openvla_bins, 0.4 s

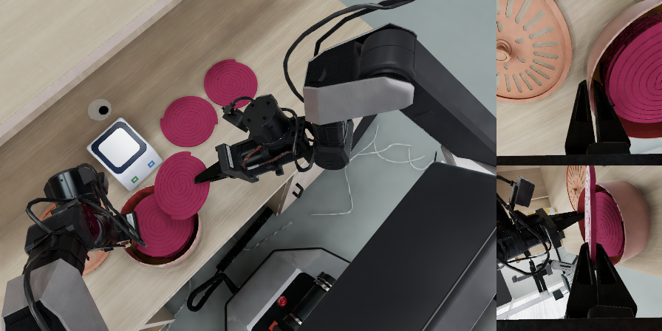R -82 23 760, -87 32 38, 45 20 87, 4. L -247 129 802, -3 18 98, 97 -23 7, 3. Camera 856, 0 -31 -95

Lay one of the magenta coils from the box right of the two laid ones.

146 89 141 129 145 138 1 128 128 128 128 128 128 0
